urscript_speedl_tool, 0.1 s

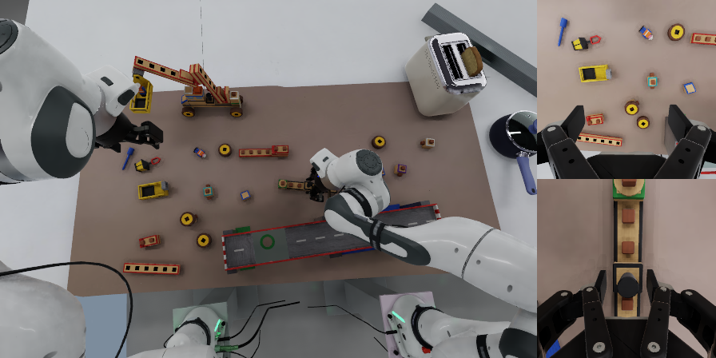R 161 903 185, -26 97 2, 8 0 100, 48. L -305 562 209, -3 100 2, 99 2 10, 87. Camera 934, 1 97 23, 100 -1 0

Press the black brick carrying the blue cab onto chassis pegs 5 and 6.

speedl(in_tool([0.000, -0.001, 0.005, 0.00, 0.00, 0.00]), a=5) # right
rq_move(116) # right
speedl(in_tool([0.000, 0.000, 0.000, 0.00, 0.00, 0.00]), a=5) # left
rq_move(1) # left
